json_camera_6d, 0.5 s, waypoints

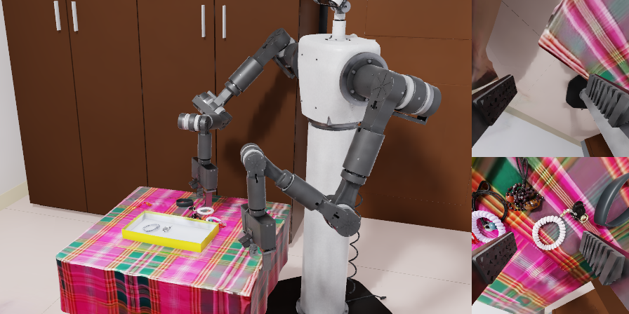R -116 152 1991, -3 95 32, -44 -30 84, 72. L 67 282 1525, 6 94 33, -38 -29 88, 80. Camera 878, 0 -94 -34
{"right": {"position": [-0.116, 0.152, 1.991], "rotation": [-0.897, 0.114, -0.428, -0.441, -0.302, 0.845], "gripper": 0.072}, "left": {"position": [0.067, 0.282, 1.525], "rotation": [-0.924, 0.178, -0.338, -0.377, -0.287, 0.880], "gripper": 0.080}}

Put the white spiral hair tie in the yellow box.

{"right": {"position": [-0.114, 0.186, 2.006], "rotation": [-0.884, 0.132, -0.449, -0.467, -0.309, 0.828], "gripper": 0.072}, "left": {"position": [0.067, 0.282, 1.525], "rotation": [-0.924, 0.177, -0.339, -0.378, -0.287, 0.880], "gripper": 0.080}}
